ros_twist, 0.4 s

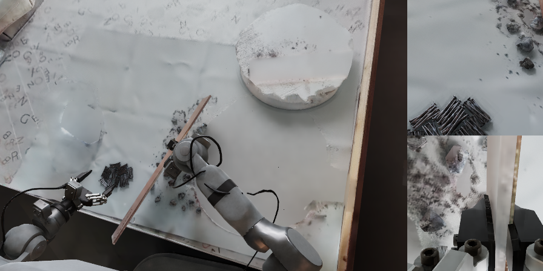R 470 123 114, 35 44 -83, 28 79 54, 10. L 301 320 189, 78 -23 -57, -28 -96 0, 100. Camera 172 -208 1119, 32 22 -92, 21 -97 -16

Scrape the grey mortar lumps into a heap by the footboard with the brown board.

right_twist: {linear: {x: -0.012, y: 0.118, z: -0.014}, angular: {x: 0.00, y: 0.01, z: 0.35}}
right_gripper: {position: 0.000}
left_twist: {linear: {x: 0.000, y: 0.000, z: 0.000}, angular: {x: 0.00, y: 0.00, z: 0.00}}
left_gripper: {position: 0.100}
